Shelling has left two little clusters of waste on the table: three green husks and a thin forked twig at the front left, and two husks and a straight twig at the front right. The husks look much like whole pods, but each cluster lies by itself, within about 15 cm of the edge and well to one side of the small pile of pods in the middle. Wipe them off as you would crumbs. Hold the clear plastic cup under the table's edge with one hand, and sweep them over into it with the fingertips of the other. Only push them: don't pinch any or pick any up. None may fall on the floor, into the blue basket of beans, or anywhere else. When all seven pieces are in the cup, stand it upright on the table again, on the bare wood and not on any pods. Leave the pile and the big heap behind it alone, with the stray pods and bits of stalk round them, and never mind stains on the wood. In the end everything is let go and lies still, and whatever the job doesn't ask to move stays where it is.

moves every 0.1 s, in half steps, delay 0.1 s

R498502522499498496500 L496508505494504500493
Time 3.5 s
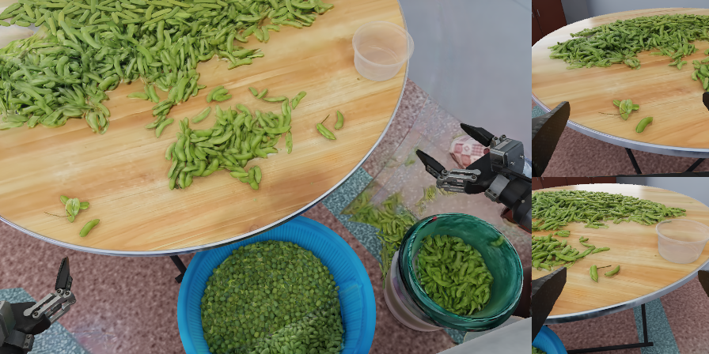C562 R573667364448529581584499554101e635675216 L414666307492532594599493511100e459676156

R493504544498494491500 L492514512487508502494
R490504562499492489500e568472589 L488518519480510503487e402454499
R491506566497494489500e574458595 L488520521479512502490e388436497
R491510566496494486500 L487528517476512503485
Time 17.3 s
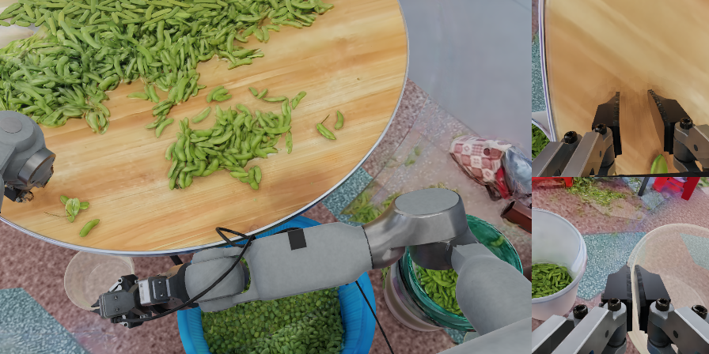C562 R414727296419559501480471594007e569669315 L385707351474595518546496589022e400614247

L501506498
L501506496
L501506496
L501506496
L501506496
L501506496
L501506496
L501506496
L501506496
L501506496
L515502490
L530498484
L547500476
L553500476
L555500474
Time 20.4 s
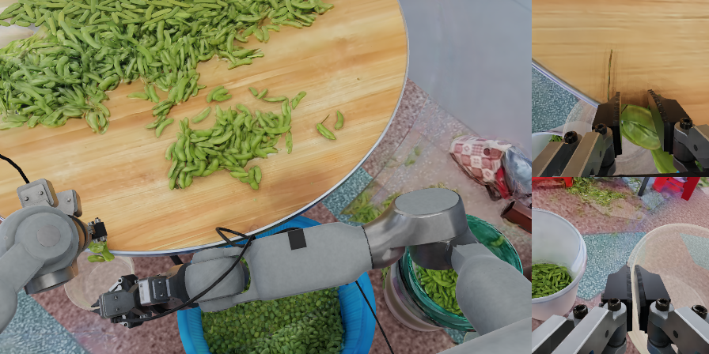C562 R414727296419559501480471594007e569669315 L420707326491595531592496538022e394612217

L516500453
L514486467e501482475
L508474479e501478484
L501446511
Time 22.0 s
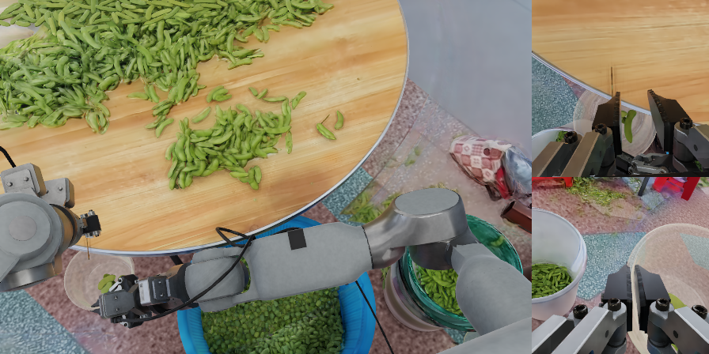C562 R414727296419559501480471594007e569669315 L423691326492595531593496536022e394605216

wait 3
R496500501 L498514514498504499500
R491500502500498500493 L495528526498510499500
R489500501500496500493 L488542534496514499500
R489500503501494498493 L488548534494516498500
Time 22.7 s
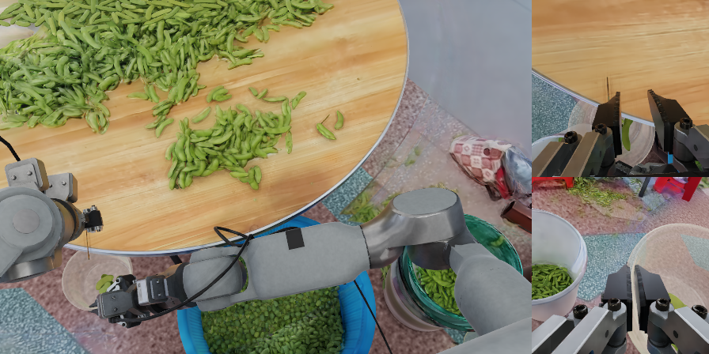C562 R412727296419559500479471593007e568668316 L423695330495595531595496530022e395604219

R489502503501494498493e482478513 L486546535496514501500e507480548
R486500506502494501493e482478513 L486544533496514501500e510470551
R488502507502494501493 L486536519498508501500
R488502505500494500493 L486530504
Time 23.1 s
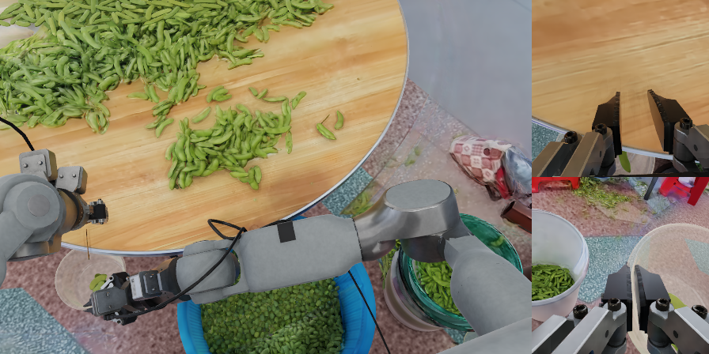C562 R410727296420559496474471592007e565665317 L422703337498596529598496521022e396602227

R488502505500494500493 L495526494
R488502505502494499493 L498522493e505476512
R493502504 L492512483e506468500
L483502474
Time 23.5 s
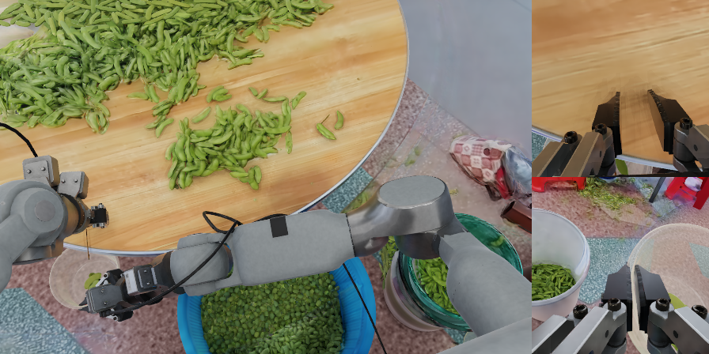C562 R407727296420560494471471591007e562664318 L421707335498596529598496521022e396600227

L480502463
L479502456
L481502457e499484460
L483500460e502476465
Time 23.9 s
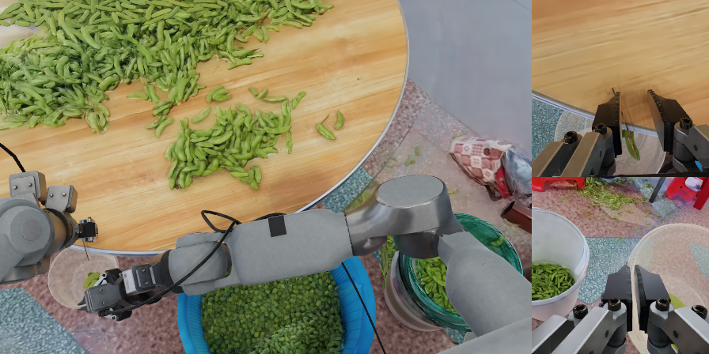C562 R407727296420560494471471591007e562664318 L417707328498596529598496521022e395599220

L479500458
L480502461
L489488474
L494476484e506474481
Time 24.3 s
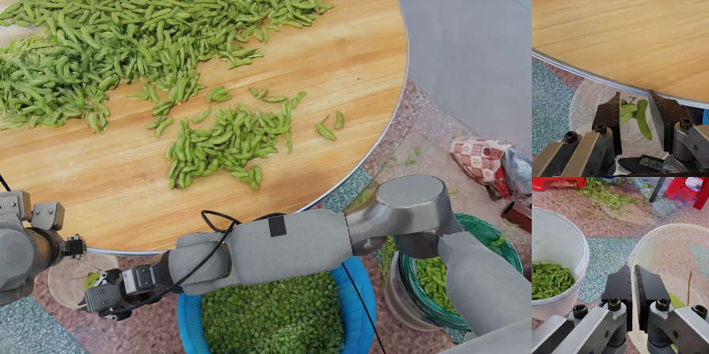C562 R407727296420560494471471591007e562664318 L413706321498596528598496521022e396596214

L500464500500500500509e510458501
L498466506499500502509
L501470511501500502507
L502480507e511462514
